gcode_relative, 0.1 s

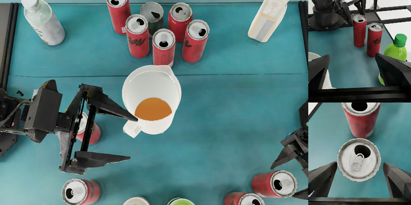R -141 -267 136, -34 48 -81, 82 58 0, 64. L -73 58 274, -16 -97 -21, -99 16 1, 64. Camera -165 6 807, 28 1 -96, 0 -100 -1

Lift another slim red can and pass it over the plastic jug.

T1 G91 G1 X-1.3 Y1.8 Z-4.0 A0.0 B0.0 C0.0 S64.6
T2 G91 G1 X0.0 Y0.0 Z0.0 A0.0 B0.0 C0.0 S64.6
